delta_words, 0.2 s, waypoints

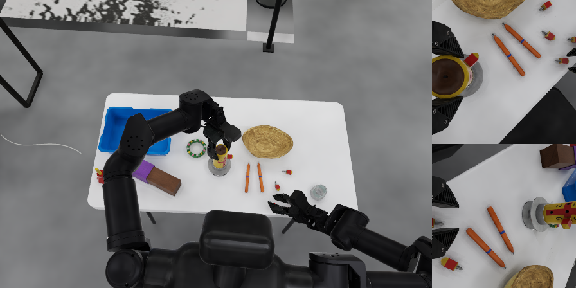R 260 1230 335, -54 72 44, 65 2 76, 30. L 37 1122 509, 17 97 -19, -73 -1 -69, 56. Camera 1298, 1 90 44, 100 -1 0

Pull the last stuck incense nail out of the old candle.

R left 23 up 17 away 31 tipaway 1 ccw 5 open 2 L right 0 close 13
